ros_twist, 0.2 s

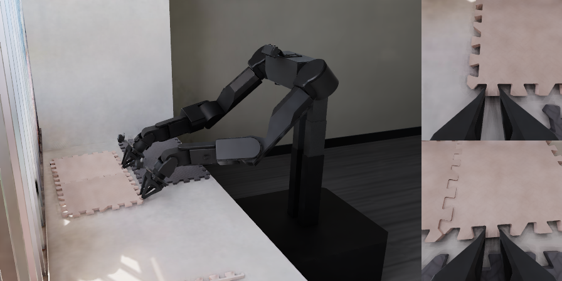R 786 -242 14, 67 -3 -74, -4 -100 1, 24. L 775 86 19, 65 3 -76, 2 -100 -2, 25. Base. Camera 1087 1617 801, -34 -88 -34, -93 36 0

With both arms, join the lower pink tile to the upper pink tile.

right_twist: {linear: {x: 0.000, y: 0.000, z: 0.000}, angular: {x: -0.01, y: 0.01, z: -0.01}}
right_gripper: {position: 0.000}
left_twist: {linear: {x: -0.001, y: -0.003, z: -0.006}, angular: {x: 0.00, y: 0.00, z: 0.00}}
left_gripper: {position: 0.000}
cmd_vel: {linear: {x: 0.000, y: 0.000}, angular: {z: 0.00}}
